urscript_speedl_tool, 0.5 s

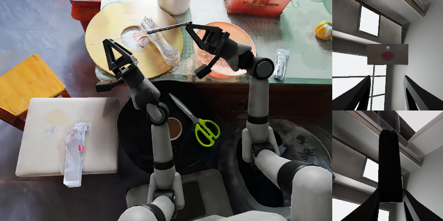R 118 450 428, -92 -27 29, 0 -74 -68, 29. L -105 492 392, -60 -53 59, -2 -73 -68, 42. Camera 719, 10 92 37, 99 -11 0

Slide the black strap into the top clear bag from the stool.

speedl(in_tool([0.068, -0.002, 0.080, 0.00, 0.00, 0.00]), a=5) # right
rq_move(211) # right
speedl(in_tool([0.000, 0.000, 0.000, 0.00, 0.00, 0.00]), a=5) # left
rq_move(169) # left
